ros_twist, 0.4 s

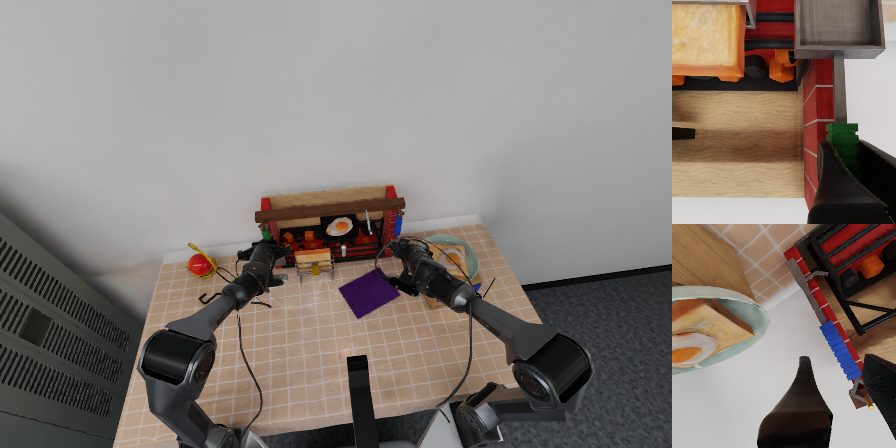R 383 -210 218, 78 -8 -62, 38 85 36, 42. L 475 183 184, 87 1 -50, -1 100 0, 18. Camera -121 14 939, 65 -4 -76, -10 -99 -3

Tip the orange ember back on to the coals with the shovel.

right_twist: {linear: {x: -0.060, y: -0.013, z: 0.045}, angular: {x: 1.11, y: 0.13, z: -0.57}}
right_gripper: {position: 0.042}
left_twist: {linear: {x: 0.000, y: 0.000, z: 0.000}, angular: {x: 0.00, y: 0.00, z: 0.00}}
left_gripper: {position: 0.000}
